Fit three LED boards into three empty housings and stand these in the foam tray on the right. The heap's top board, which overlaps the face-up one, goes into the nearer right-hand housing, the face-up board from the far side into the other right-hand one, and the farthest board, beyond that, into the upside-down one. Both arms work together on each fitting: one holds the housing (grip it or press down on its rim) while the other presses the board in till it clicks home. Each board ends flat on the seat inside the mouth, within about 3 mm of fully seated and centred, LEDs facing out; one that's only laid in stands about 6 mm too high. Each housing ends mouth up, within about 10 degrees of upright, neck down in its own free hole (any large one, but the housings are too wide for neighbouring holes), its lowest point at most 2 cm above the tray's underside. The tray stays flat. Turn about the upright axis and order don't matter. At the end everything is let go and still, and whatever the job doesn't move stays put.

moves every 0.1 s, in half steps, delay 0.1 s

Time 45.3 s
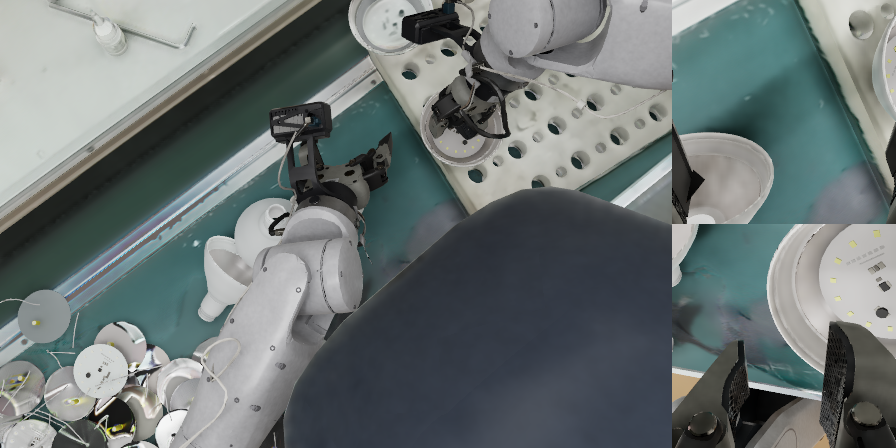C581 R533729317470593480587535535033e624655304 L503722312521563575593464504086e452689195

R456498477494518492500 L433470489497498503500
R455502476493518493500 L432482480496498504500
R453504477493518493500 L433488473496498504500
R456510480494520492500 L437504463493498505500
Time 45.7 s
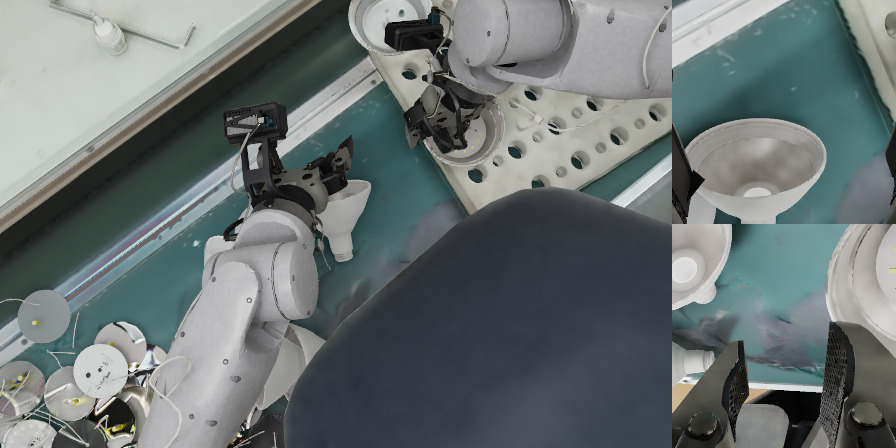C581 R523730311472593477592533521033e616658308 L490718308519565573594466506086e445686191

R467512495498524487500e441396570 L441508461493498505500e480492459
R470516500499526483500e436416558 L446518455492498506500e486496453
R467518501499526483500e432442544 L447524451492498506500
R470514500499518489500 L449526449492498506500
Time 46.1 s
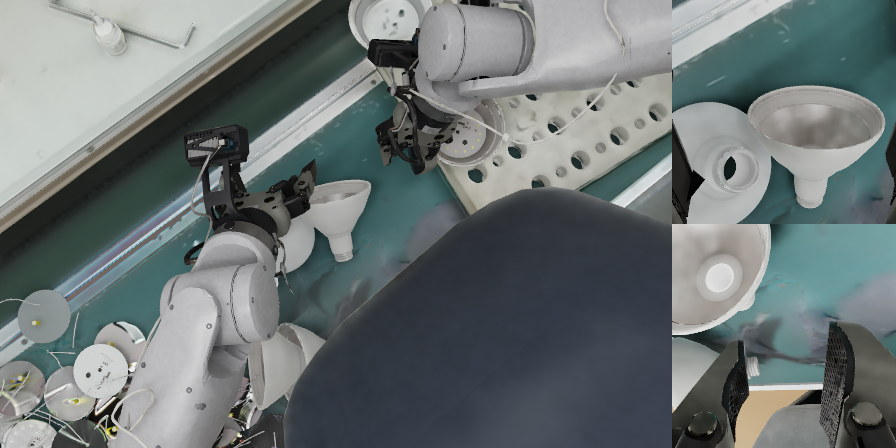C581 R517733308476594477597525503033e607648317 L479720300516569570595470508086e440684182

R476512497501510493500 L450526451493498505500
R481514491498508493500 L454528449492498503500
R481514491497508495500 L451528446490498505500
R489508498 L451526449492498506500
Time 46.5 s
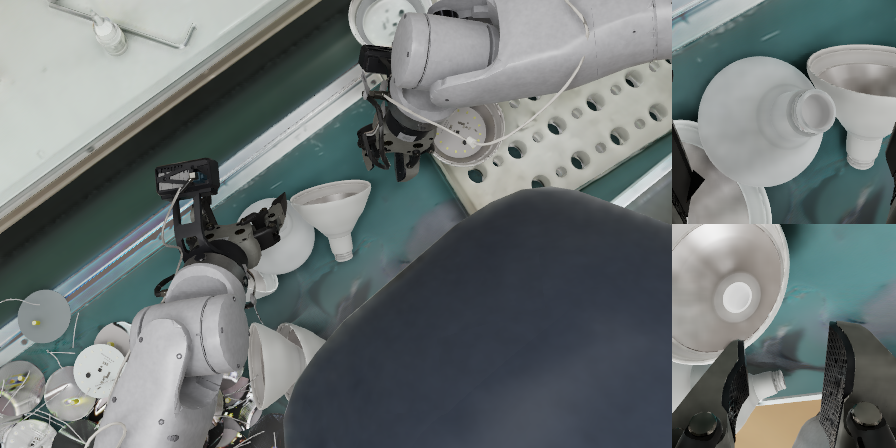C581 R513735307478595478598521496033e600645320 L469725290513573567596474511086e437681173

R496504499e486480507 L451528449492498506500e494486452
Re486472509 L453528448493498505500e495486451
R500500506 L450528448493496505500
R500500506 L450526448490496505500
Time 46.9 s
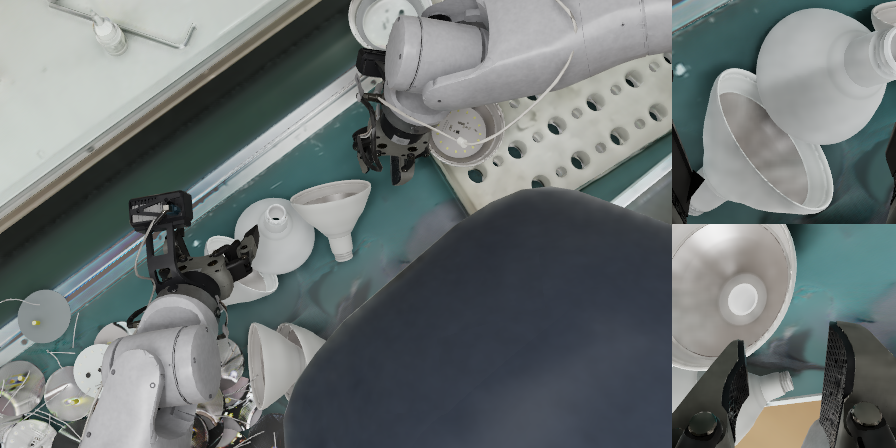C581 R512736306479595477598521495033e597642321 L459730281509577564597478513086e434677164

L453526448490498505500
Re485468508 L453526448492498506500
Re482462508 L453528448492498506500
R502498507 L453526448493498505500
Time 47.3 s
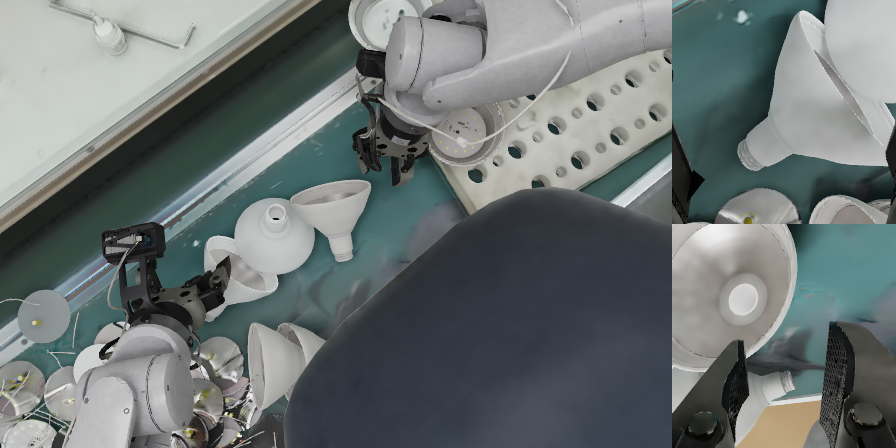C581 R512736306479595477598520496033e596640322 L450735271505580559597483515086e432672157

L450526448493498505500
L450530448490498505500e501482469
Re481464507 L450530448489496506500e502484470
Re478460507 L450530448489496506500
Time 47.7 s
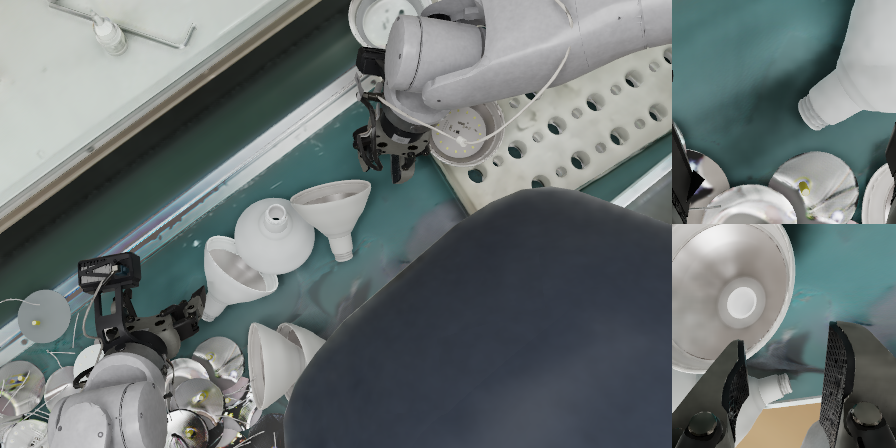C581 R512736306478595477598521495033e595638322 L441740262502583555598487518086e431667150

R500498506 L450530448492498506500
L449530449492498506500
L448530447489496506500
Re482468503 L450528448489496506500
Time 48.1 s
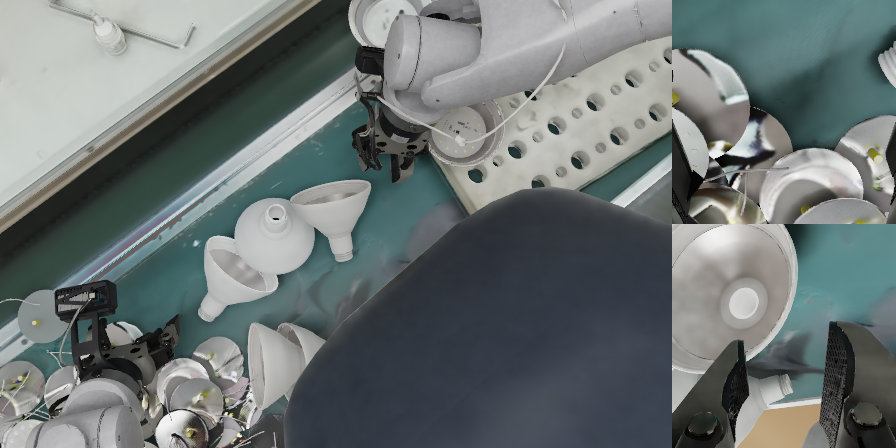C581 R512736306479595478598521496033e593634323 L431745252497586550598492519086e430663146

Re480464504 L451528449490498505500
R502498504 L471518466495498503500
L473516471495498503500
L471518469495498503500
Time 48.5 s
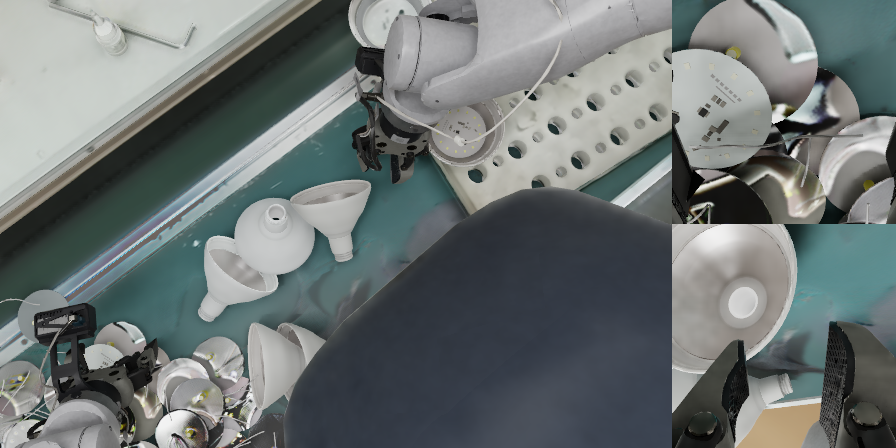C581 R512736306479595478598521496033e590631323 L424749245494588547598495520086e430660144

Re485474502 L467520465493498505500
Re482472503 L480512477
L485510481e507502493
L485510481497500503500e507502493
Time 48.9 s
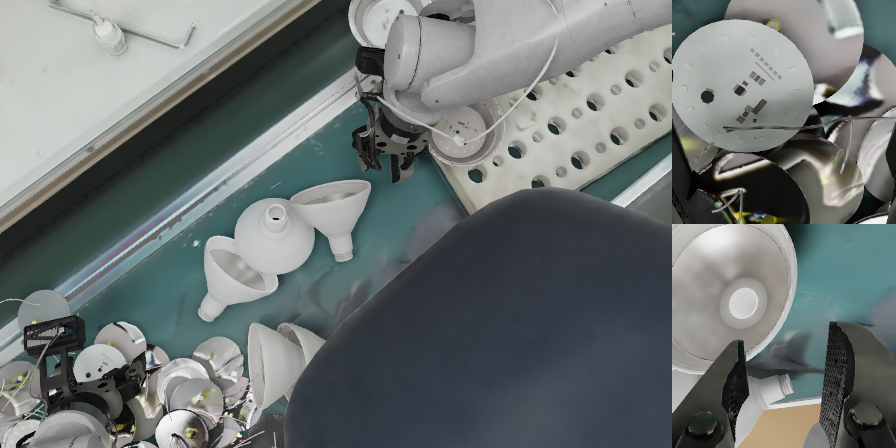C581 R512736307479595478598521495033e589628323 L419751241492589545598498521086e430658143

L485512481
L489508485497498500500
Re484478500 L488508487
Re484478500 L489506488496500502500
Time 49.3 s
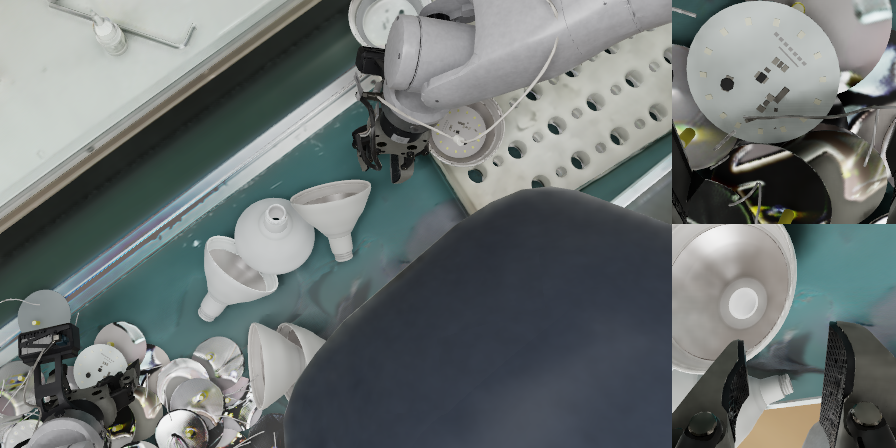C581 R512736306478595477598521495033e588627323 L417753239491590543598499522086e430658142

L491506486
L489506488
L491506489
L495504490
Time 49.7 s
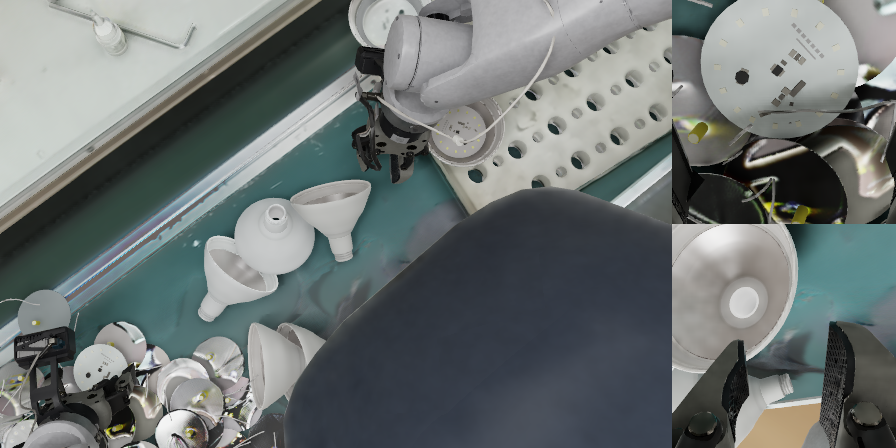C581 R512736306479595478598521495033e587625323 L415753237491590542598500522086e430658142

Re492488501 L498504493
Re493488499 L500504494
L500502494
L501502496
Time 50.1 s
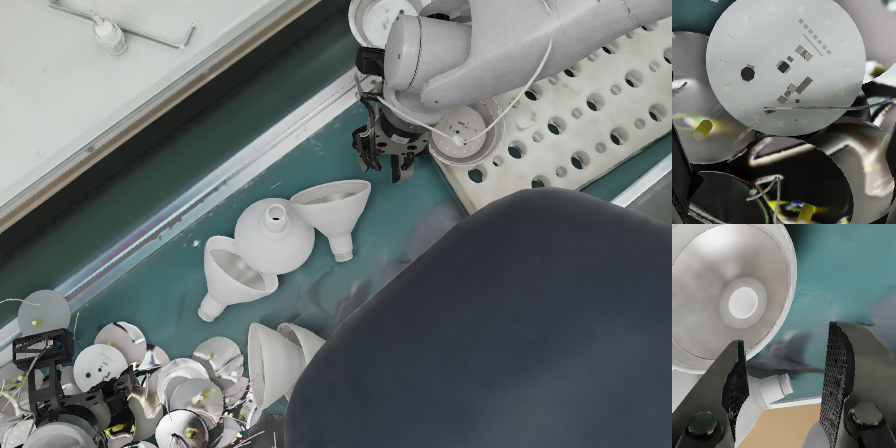C581 R512736306479595478598521495033e586625323 L415754237491590542598500522086e430658142

hold
hold
hold
hold
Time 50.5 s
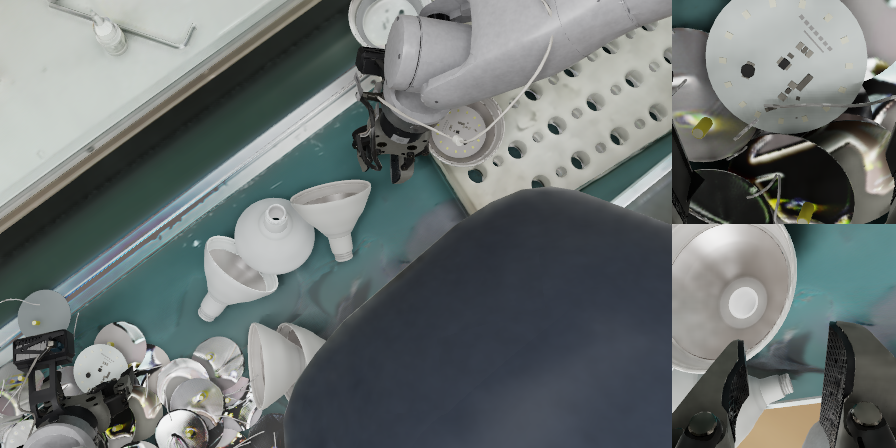C581 R512736306479595478598521495033e586625323 L415754236491590542598500522086e430658142

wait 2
R500512500 L497508503499504499500
R499524499 L498516506497510495500
R498542496503502500500 L495524512497512495500
R498552496 L491528516497512495500
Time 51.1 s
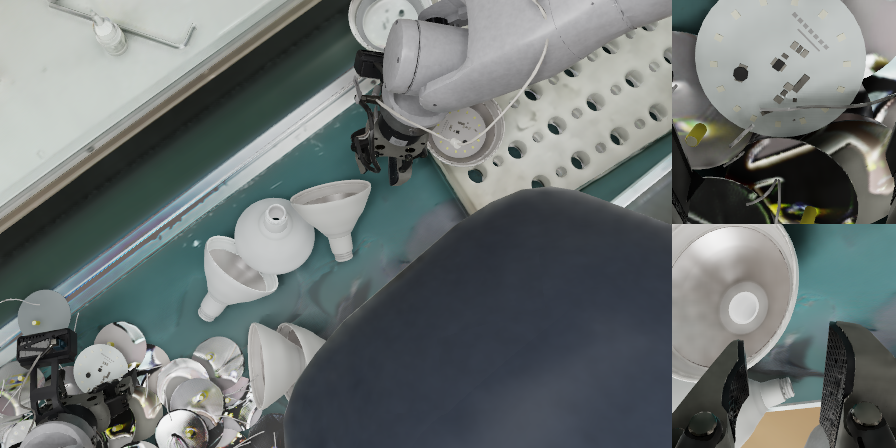C581 R511740306478595479597522495033e584627324 L415757237496591540599497516086e430660144

R498554490 L495526514498506496500
R497546495501502499500 L495516512
R498532496 L499510507
R497524497 L499504504
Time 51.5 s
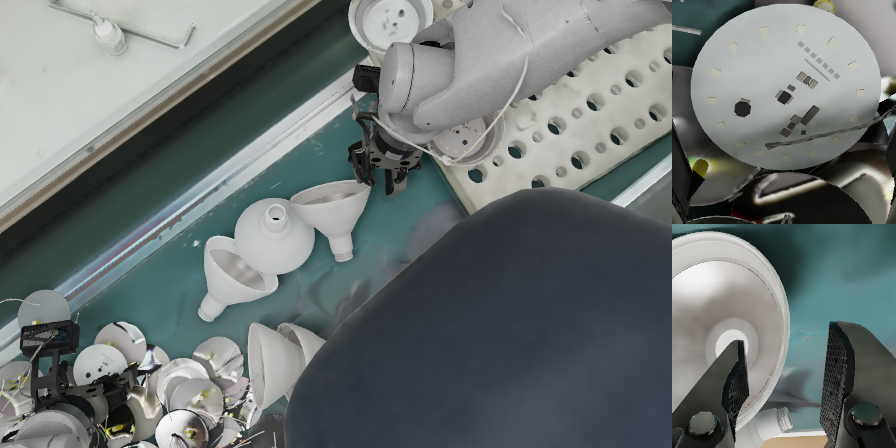C581 R511748304478595479598521494033e580631324 L415760239499592540599496513086e431663146

R496522499
R497522497
R497518497e499520499
R497512500e501516499
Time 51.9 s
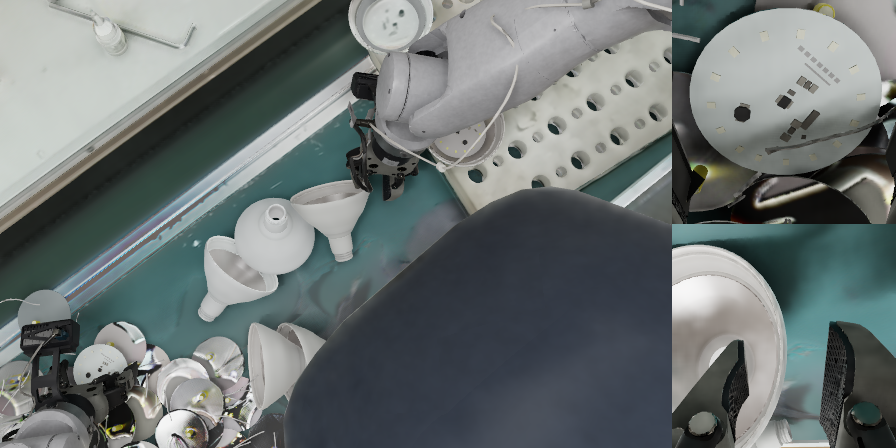C581 R510752303478595479598521495033e578634324 L414761239499592540599496513086e431664147

R499512501
R500514503
R497514500
R497512500
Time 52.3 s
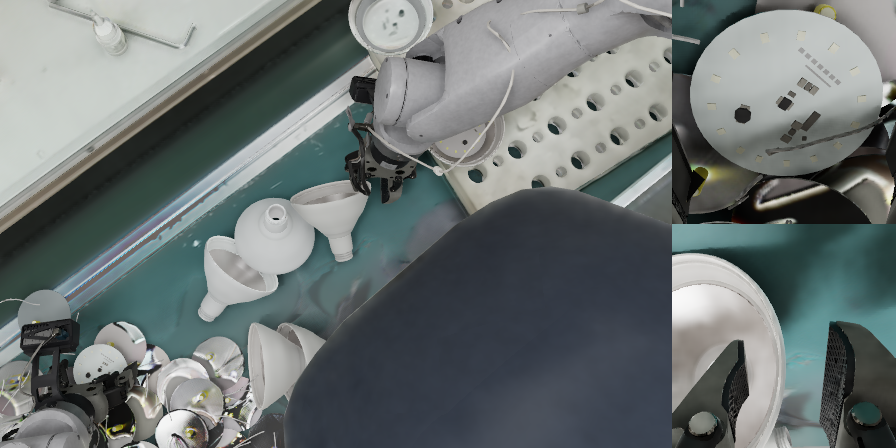C581 R510754303478595479598521494033e578636324 L414761239499592540599496513086e431664147

R499508501500500500467 L500500500500500500480
R500504503500500500467 L500500500500500500480
R499502504501500501479 L500500500500500500488
L500500500500500500492
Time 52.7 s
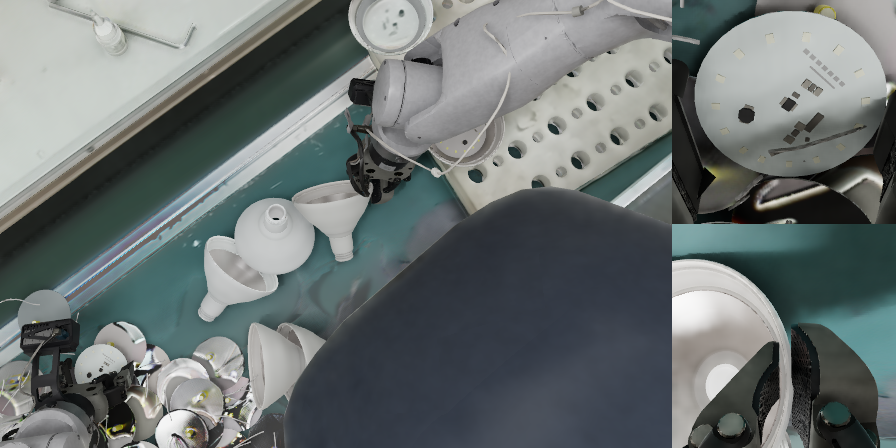C581 R509755303478595479598521494004e577637324 L414761239499592540599496513075e431664147

L500500500500500500492
L500500500500500500492
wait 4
R503490503 L501488499
R506478502 L501476499
R509460508501500501496 L500456497
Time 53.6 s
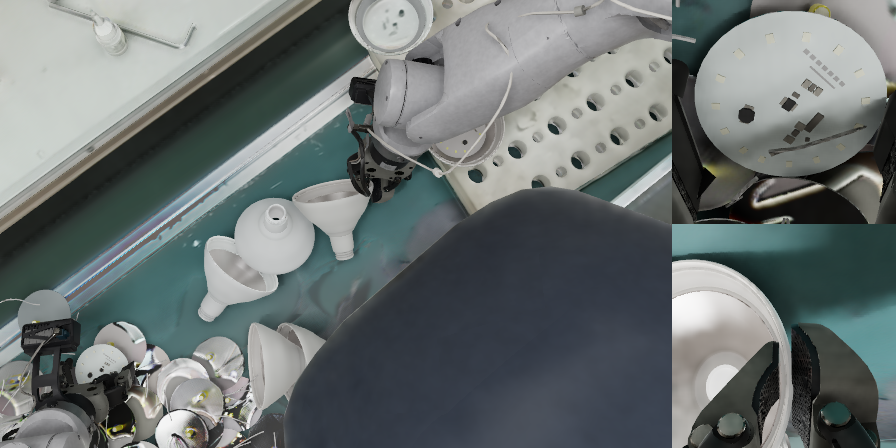C581 R510754304478595480598521494005e579635324 L415759239499592540599495513075e430662146

R509446511503498503496 L500446494
R516438522512492508496 L513448501501504501490
R517434529518488510496 L525458508500508503490
R522432530519488512496 L542466516499512501490
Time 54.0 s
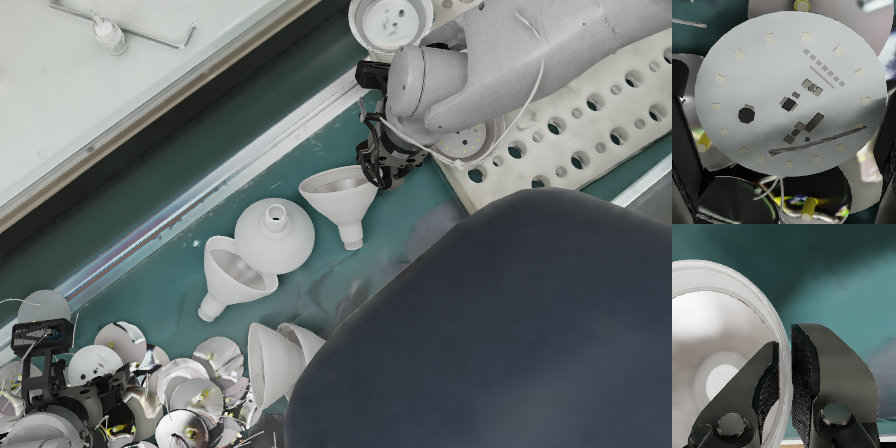C581 R513743308475596486597525501005e588629323 L418749239500592540599496510075e429658144

R519432533519488514496e583476485 L550470525500514500490
R523438528519488514496e588486479 L557472529500516500490
R524442524521490516496 L563476531501518501490
R528450517519488514496 L563476534501518501490
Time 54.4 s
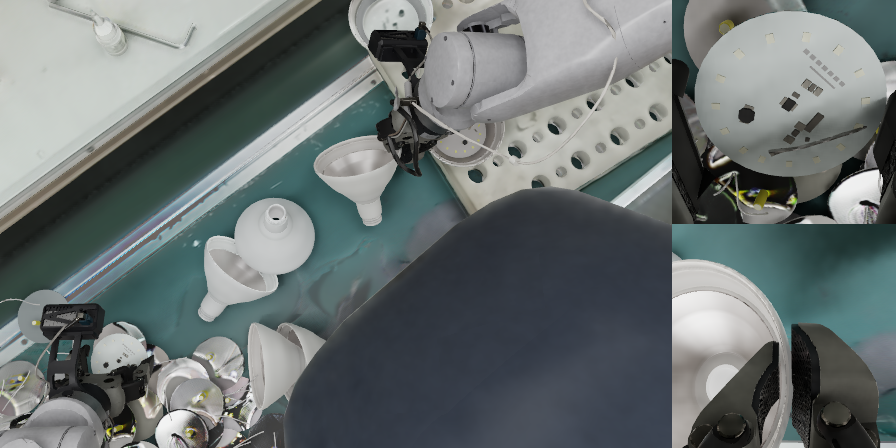C581 R518731315467594499593533516005e603625319 L429744244503592539600497499075e428659146

R531456514519488514496 L564476533499518501490e510534519
R536466508519488514496 L565474536500518500490e511536523
R538472502519488514496 L566474537503516500490
R540476498519488514496 L563476534501518501490
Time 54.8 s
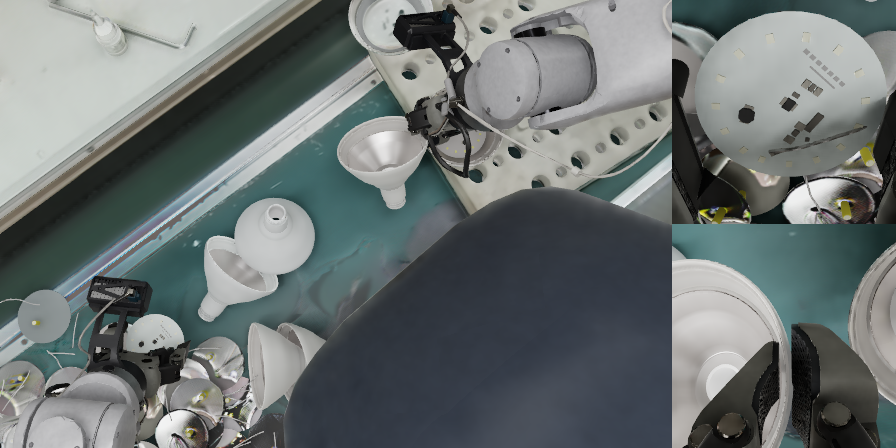C581 R526724318457590510587538531005e621628310 L441740250507593537599498487075e430665150

R540476498519488514496 L567476533500518500490
R538476496518490516496 L566474534500518500490
R534476498518492519496 L565474536501518501490
R540478498518492519496e570578354 L565474536501518501490
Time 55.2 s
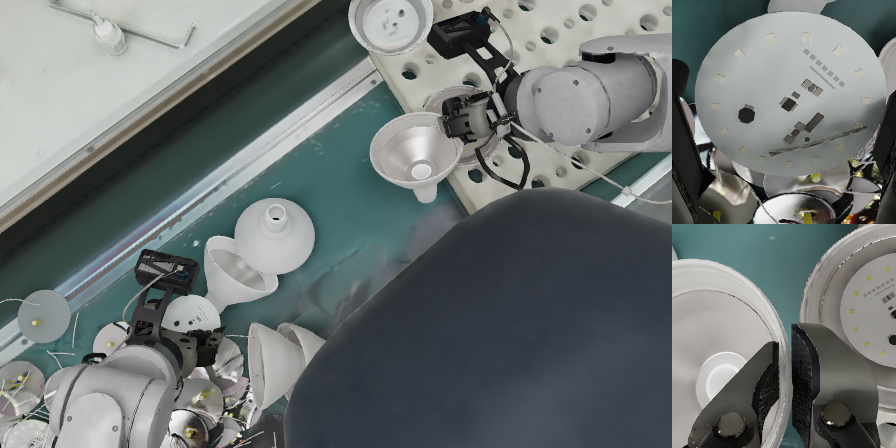C581 R533720318447583520579539548005e639642290 L454735256511593535597499474075e431671158

R549488493518492516496e551528369 L567476533500518500490
R554500487518492513496 L566476534500520500490
R558506482516492512496 L566474534501520501490
R561514479518490510496 L566474534501518501490
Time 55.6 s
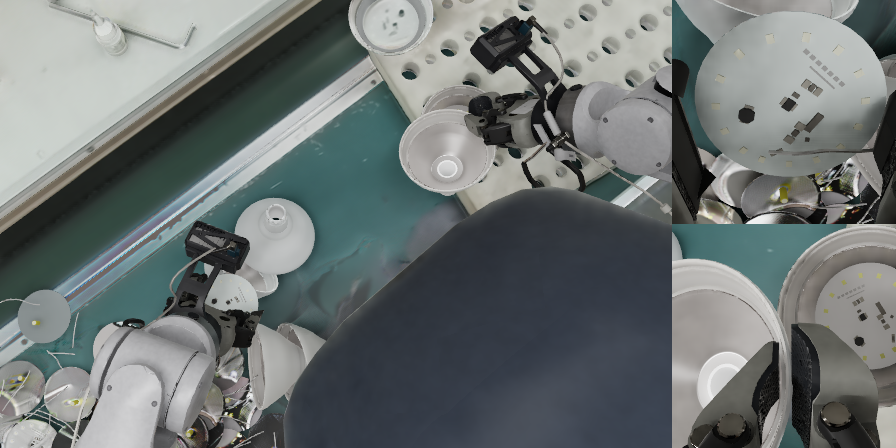C581 R542718317436573526569539561005e648648265 L467731262514593533592499461075e432676168

R565520475519490512496 L566476531500518500490
R569528473518492510496 L564476533500518500490e493496568
R570532471516492509497e503460436 L563476534500518500490e487486572
R559530472513492509496e502466459 L562476533500520503490
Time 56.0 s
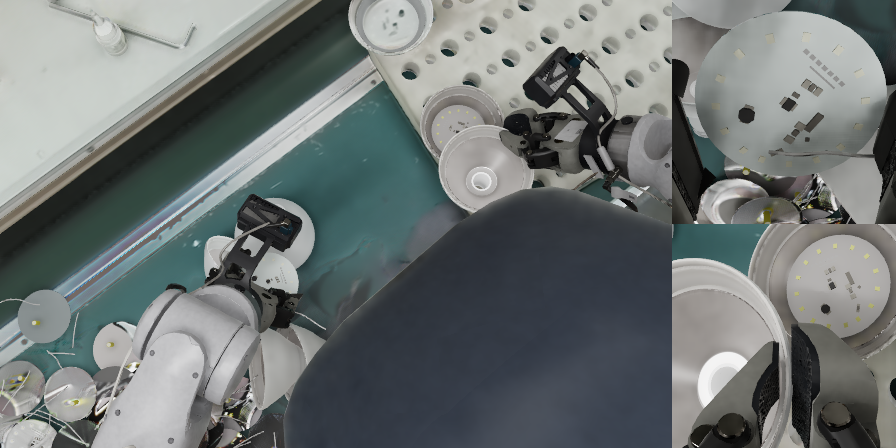C581 R554721312427561531559534573005e651643247 L480726269518594530587499450075e433678181

R551528476510494506497 L563476531500518503490
R536518484507496504496 L563478531500518500490
R525514490506498502496 L563478531500518500490e501478578
R511506496 L563478531499518501490e498466581
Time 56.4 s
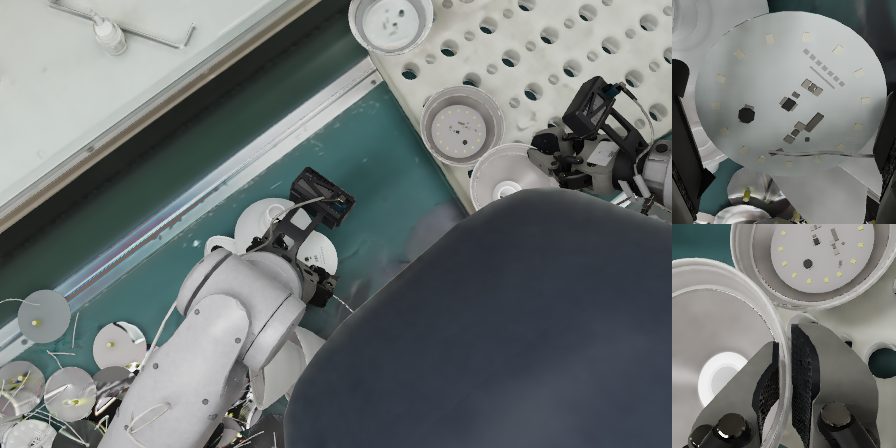C581 R561725309423556532555531578005e651640242 L493722275522594527579499439075e435677195

R504504498 L557476532500518503490
L537484519500510500490
L531490514500508500490e498472541
L532490515499510501490e496462547
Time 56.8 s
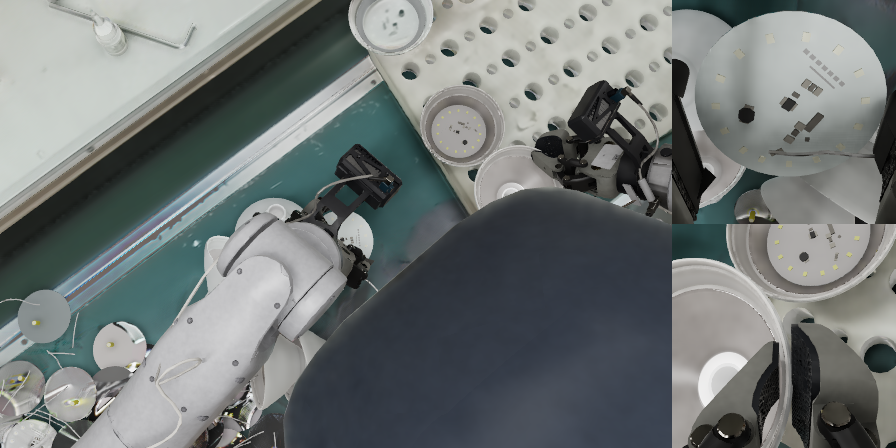C581 R562725309423556532555530578005e651640241 L502719279524594524574499432075e436673207

L529486518500510503490
L525490514500508500490
L513496506e492470525
L512496505e486460525
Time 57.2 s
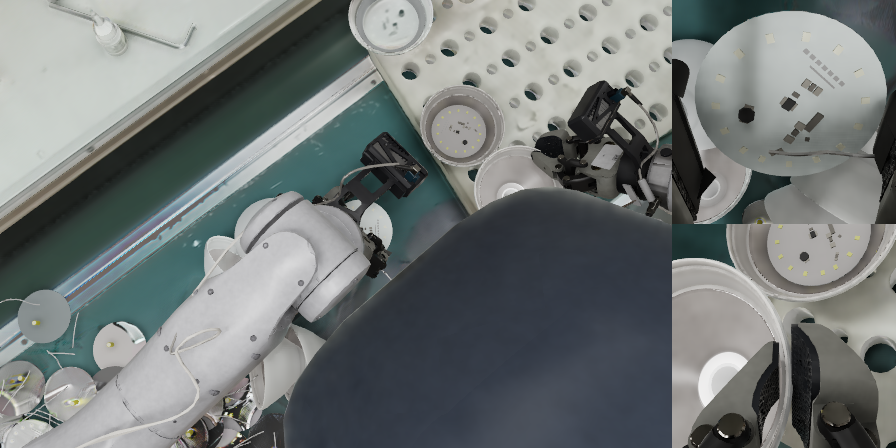C581 R562725308423556532555531578004e651640241 L508717282525594523569499428075e437668213

L506496508500502503490
L510496506
L512496505500504500490e496468523
L510496504e492458525
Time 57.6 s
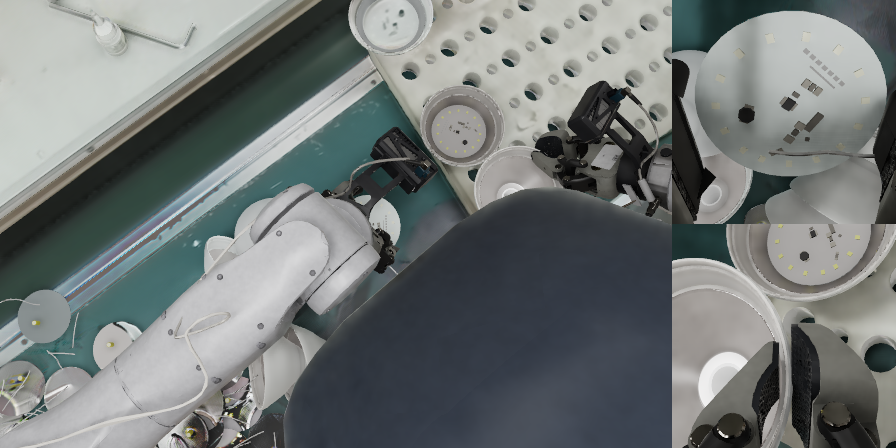C581 R562725308423556532555531578004e651640241 L510716283525594522568499427075e436663217

L505496507500504503490
L509496505
L510498504
L504498501e495474512
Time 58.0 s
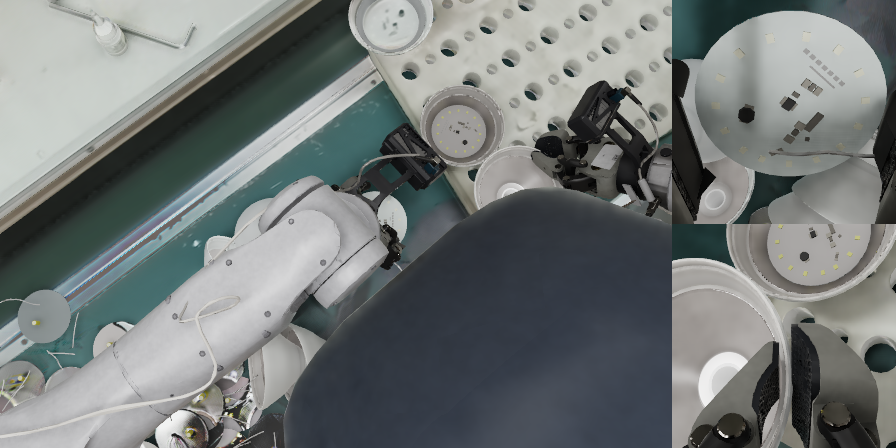C581 R562725308423556532555531578004e651640241 L511715284524594522567500425075e435658221

Le492474509
L494500500
hold
hold
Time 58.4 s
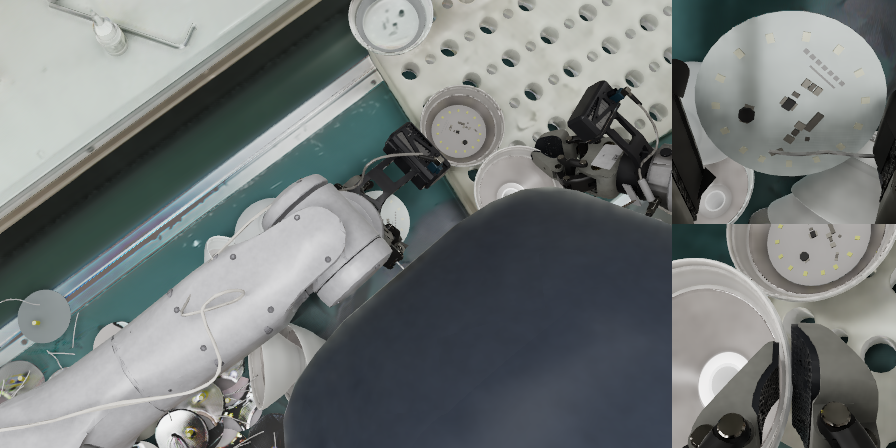C581 R562725308423556532555531578004e651640241 L512715284524595522567500425075e435656222

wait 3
R501506499
R503514497
R503524497499498501497
R503528497
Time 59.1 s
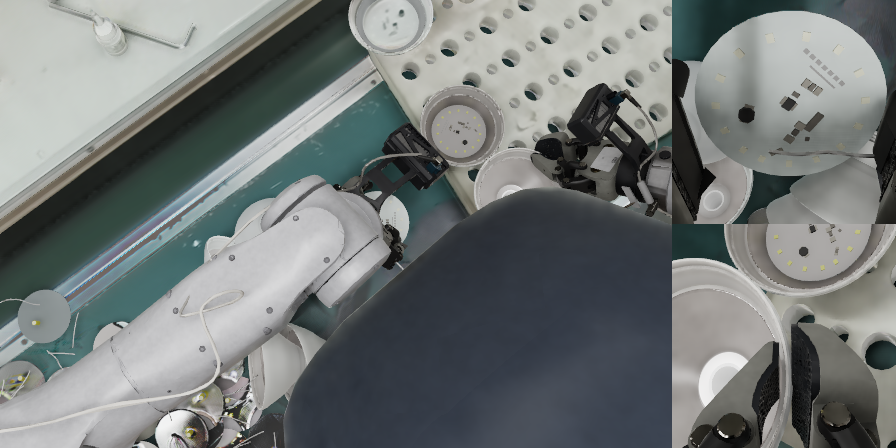C581 R562728308423555532555532578004e651641242 L512715284525594522567500426075e434656222

R501530499
R500530500
R499530501
R500526503
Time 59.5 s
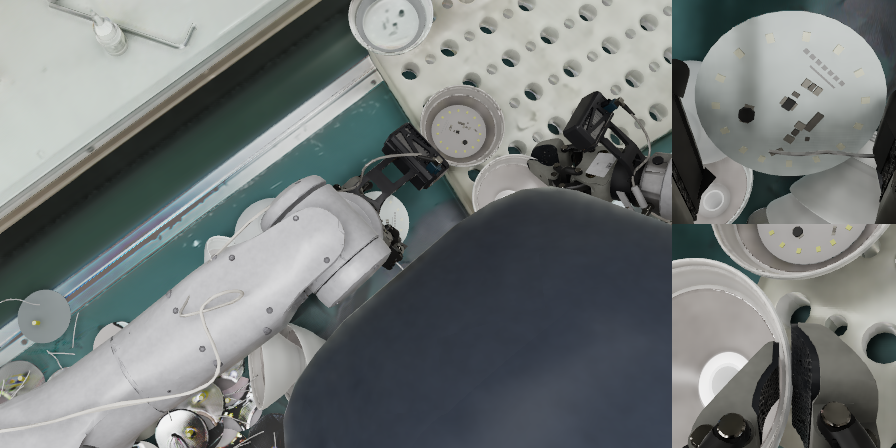C581 R563734308423555531554532578004e650644244 L512715284524594522567500426075e434656222

R499520501
R499516501
R499510501
R501510501
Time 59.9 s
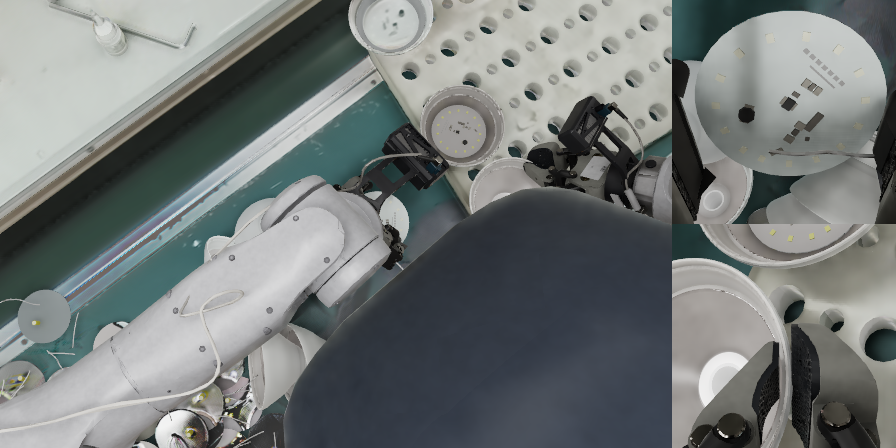C581 R562737308423555531554532578004e650647246 L512715284524594522567500426075e434656222

R501510501
R501512501
R499512501
R499508501
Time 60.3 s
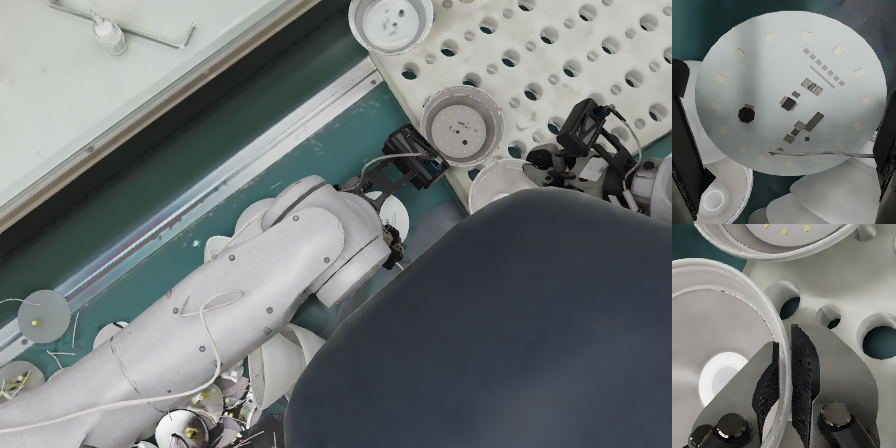C581 R563739308423555531554532578004e650648246 L512715284524594522567500426075e434656222

hold
hold
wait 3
R500500500501500501525 L520506507
R500500500500500500525 L540512512500496500490
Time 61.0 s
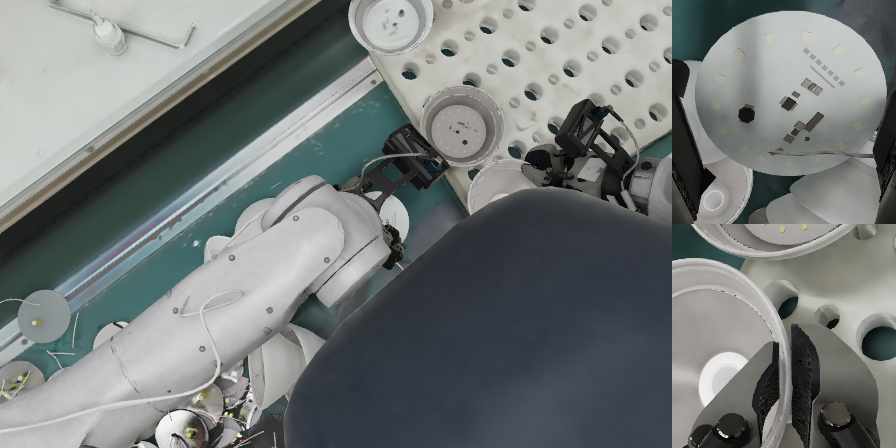C581 R562740308422555531554531578009e650648247 L512716284524595522567500426075e436656223

R508494497500500500518 L559516512501496499490
R514486493 L564520512501496499490e540500536
R519480490 L563520513501494499490e543498538
R522478490 L559520515
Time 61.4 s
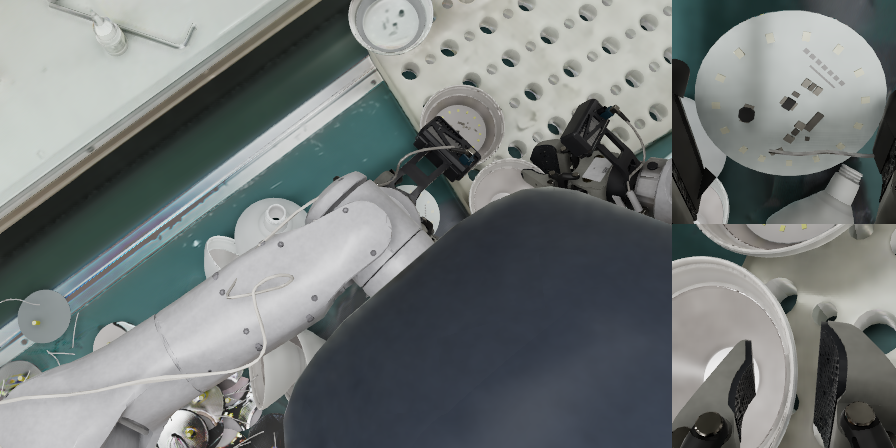C581 R564737307422555531554531578027e650646245 L524719287524594524571500429075e443657229

R525476490499502499500 L562520515500496500490
R528474490 L563520513501494499490
R527478494491502495500 L564518512501494499490
R528484501487502491500 L563520510500494500490
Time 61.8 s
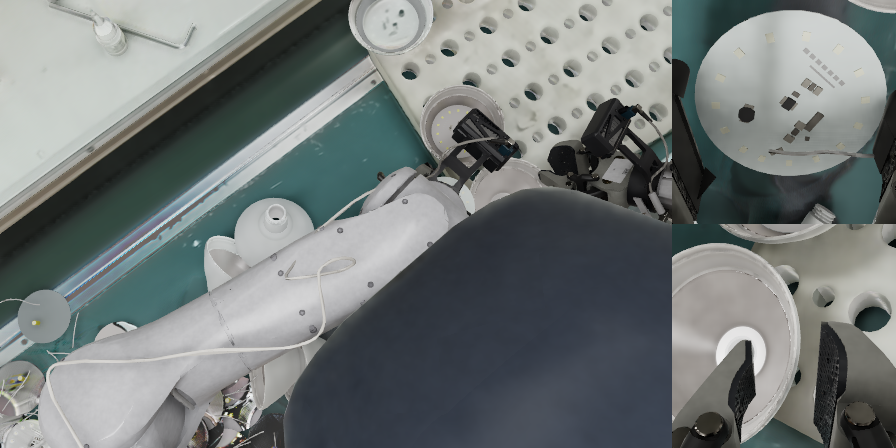C581 R570733306424557531555533577027e651640242 L536723290523594526574500432075e454659235

R526486504485502492500 L566520513501496499490
R526490507484502491500 L565520514501496499490
R525494508481502488500 L563520513501494499490
R522496511481502488500 L562518512501494499490
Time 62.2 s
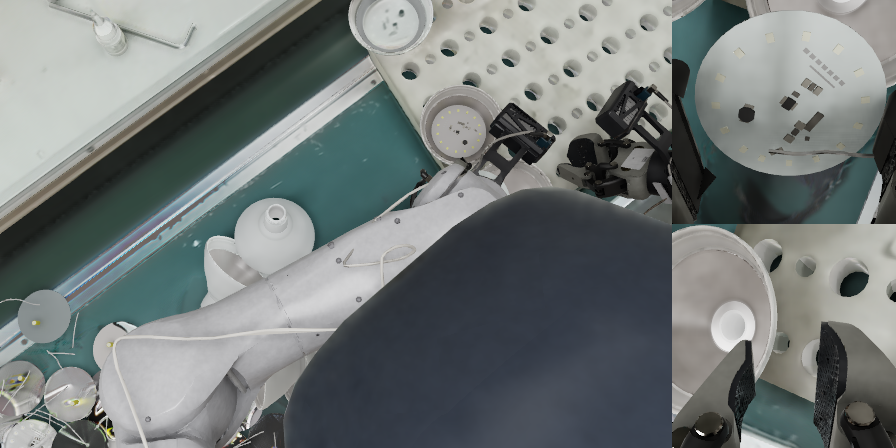C581 R575731307429566524559539571027e651634244 L549727294523593528577500436075e464662238

R512496508490500494500 L539512505
R518496510485502490500 L533510505
R526498513477504487500 L535512509500496500490
R522496514482502490500e501478535 L537508506
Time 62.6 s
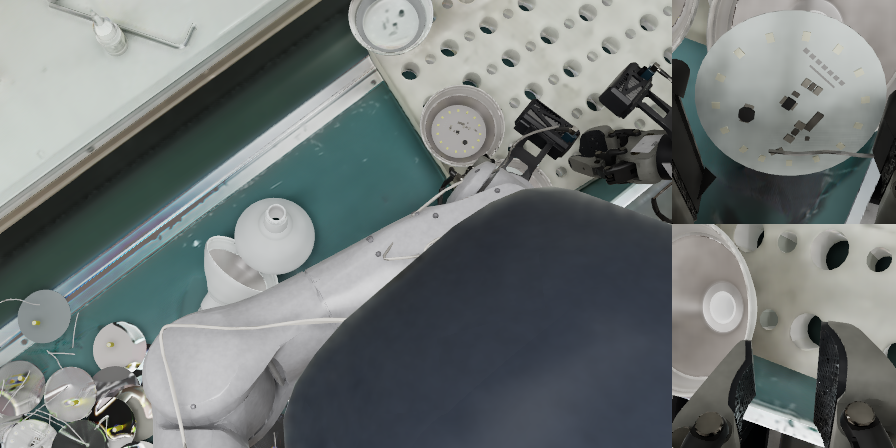C581 R579730309434573517564543564027e652631248 L556729295523593529578500438075e472663239

R523500513484502488500e499480534 L520504502
R522500509484502488500 L507502501
R518498510487500491500
R516500509488500492500
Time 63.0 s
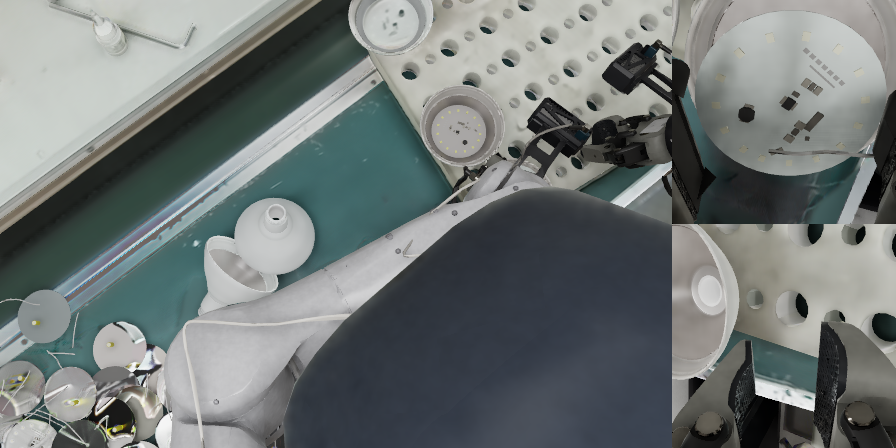C581 R583730311439579509568546558027e652628254 L558730296522593528579500438075e475663240

R512500508491502495500
R510500506493502496500
R512500505491502495500
R513500506493502493500
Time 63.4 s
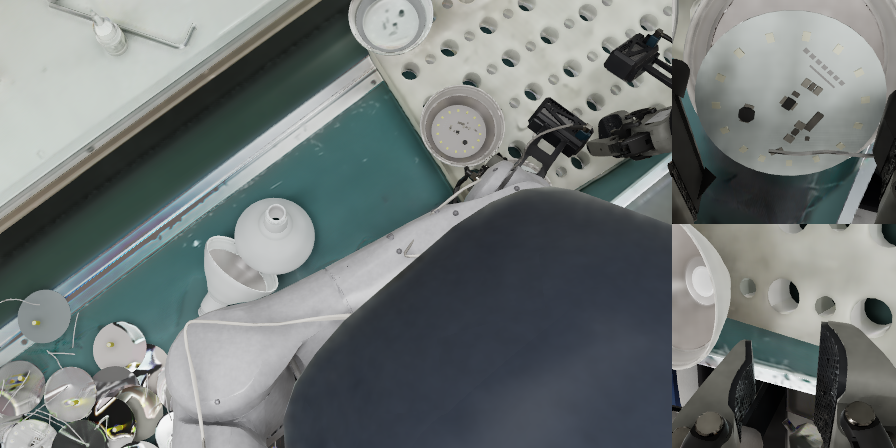C581 R585730313442581504570547553027e652628257 L559730295523593529579500438075e475663240

R512500508493500493500
R507500504
hold
hold
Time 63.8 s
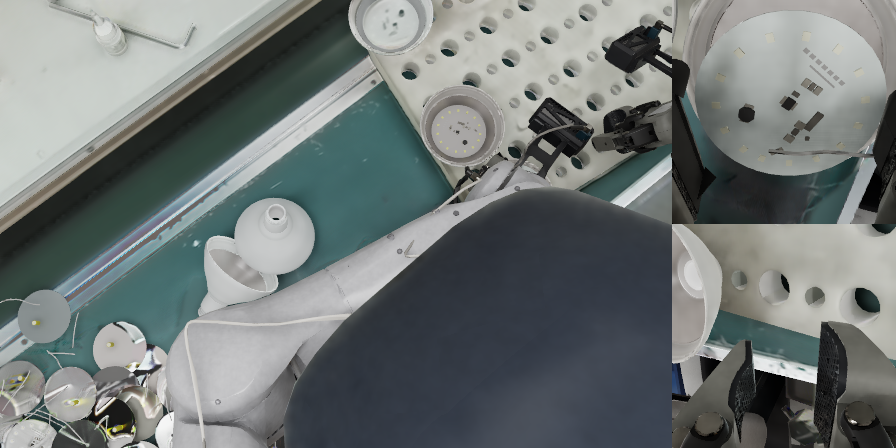C581 R586729314444583502571547552027e652628258 L559730295523593529578500438075e476663240

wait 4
L500508500499500501490
L503516500496500504490
L504526498493500505490
L505530497493500505490
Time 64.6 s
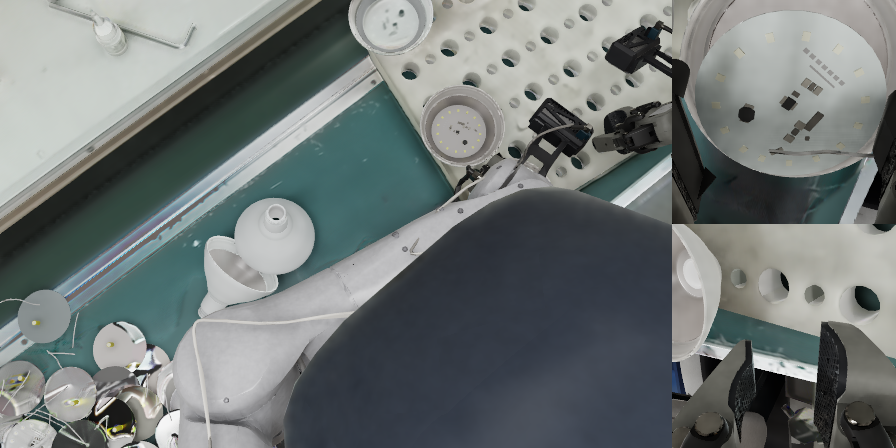C581 R586730313444583501572547552027e651627258 L559732296521594527578500438075e478664240

L503520497495498503490
L504516498
L503518500496500502490
L500514497
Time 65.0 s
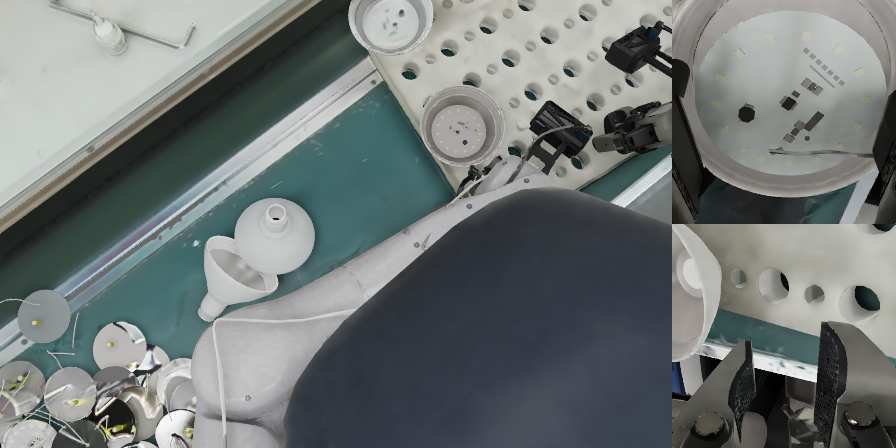C581 R586730313445583501572547552027e651627258 L559737296518595524578501437074e481665239

L504508496e505506497
L501506501
L499504501500500500514
L501500499499498499514
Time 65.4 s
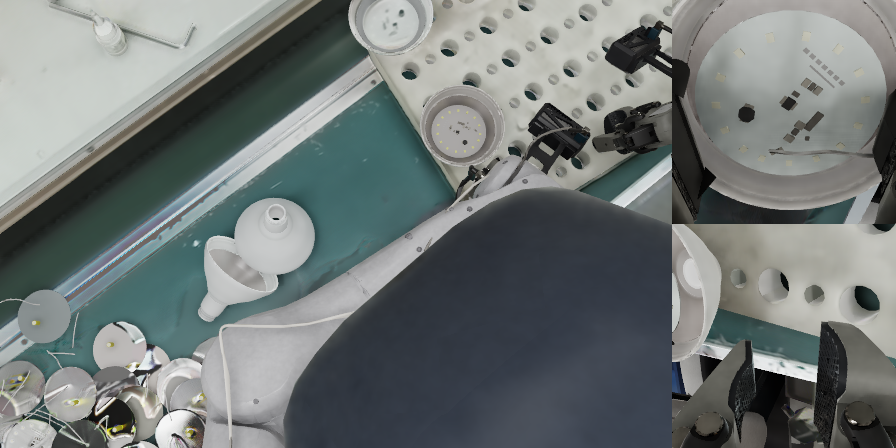C581 R586730313445583501572547552027e651627258 L560738295518595523578500438077e483667238

L500498500500500500510
hold
hold
hold
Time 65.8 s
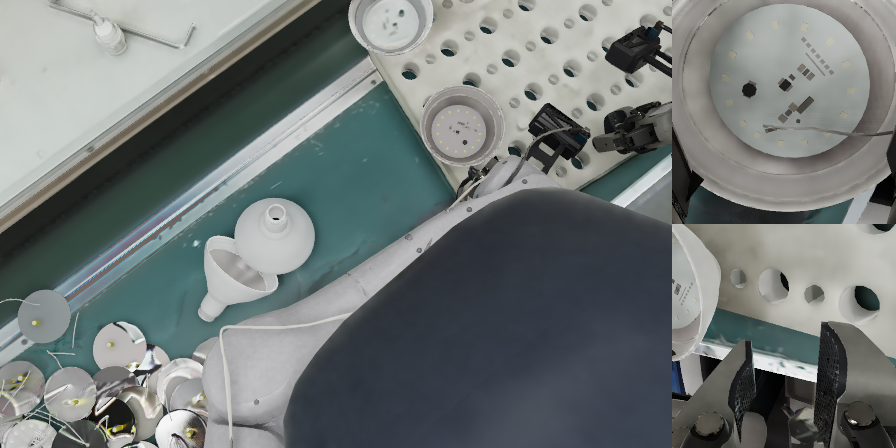C581 R586730313445583501572547552027e651627258 L560738295519595523578500438087e483667238

hold
L499494501
L497488500
L499486501
L499486501
L497492500
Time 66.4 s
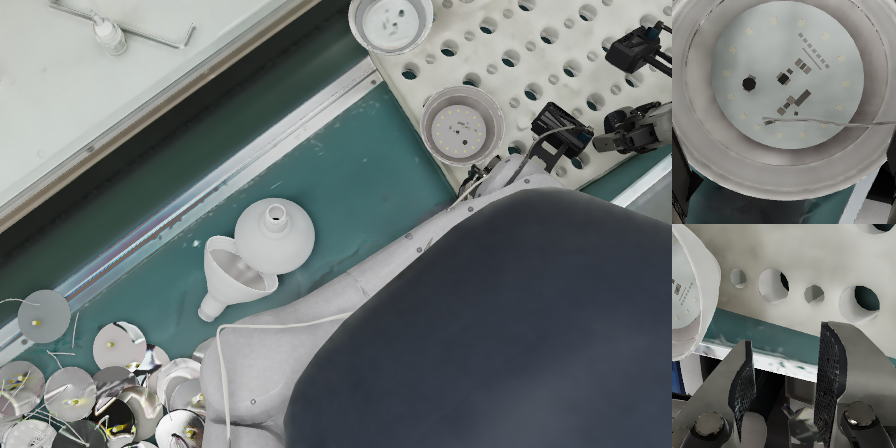C581 R586730313445583501572547552027e651627258 L560736295518595523578500438087e483667238

hold
hold
hold
hold
L493500499501490496460
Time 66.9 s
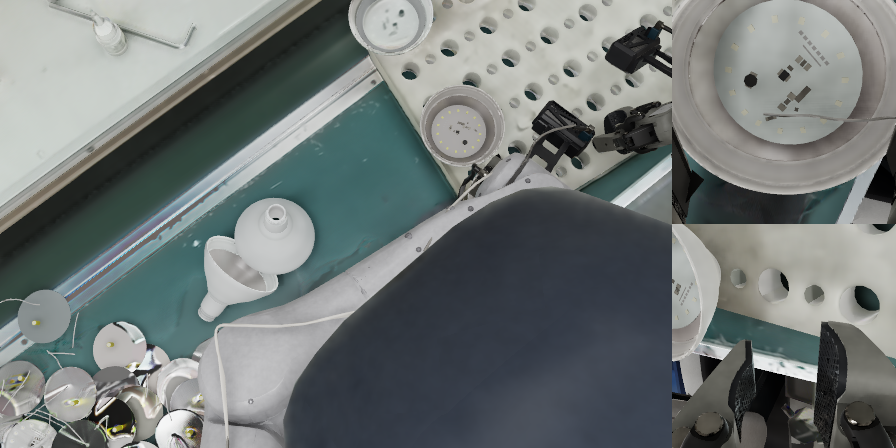C581 R586730313445583501572547552027e651627258 L560735295519595523578500438087e481667238

L489498498501484490460
L481498494502478486460
L477498493503470481469
R479502487493502496473 L475498492503468479481
